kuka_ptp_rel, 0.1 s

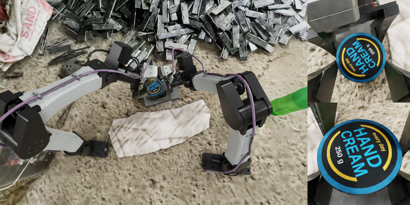R joints 29 124 67 7 -78 -48, 290 36 48, -36 92 -15, 93 37 -1, 83. L joints -28 93 61 -23 42 43, 288 52 109, 7 -79 -62, -100 -9 1, 85. Camera 38 -16 718, 28 6 -96, 11 -99 -3

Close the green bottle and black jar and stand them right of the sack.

R: PTP_REL {A1 -0.01, A2 0.00, A3 -0.02, A4 0.26, A5 -0.03, A6 0.04}
R: GRIP(80.9)
L: PTP_REL {A1 0.39, A2 2.88, A3 4.04, A4 -6.03, A5 1.40, A6 6.11}
L: GRIP(69.6)
